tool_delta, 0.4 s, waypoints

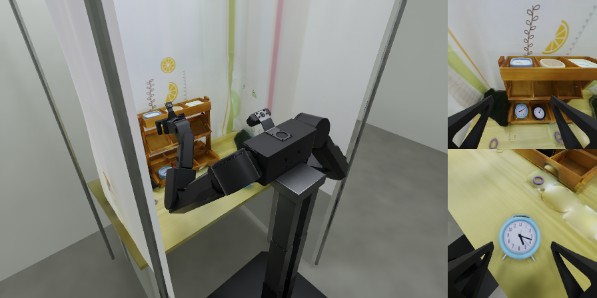R 145 984 1174, -71 70 6, 8 -1 100, 99. L -274 627 1143, -53 30 79, 83 -1 56, 99. Base. Camera 1045, 0 56 83, 100 0 0

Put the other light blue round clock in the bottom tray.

R497498536500500501501 L500500500500500500501 B500500500
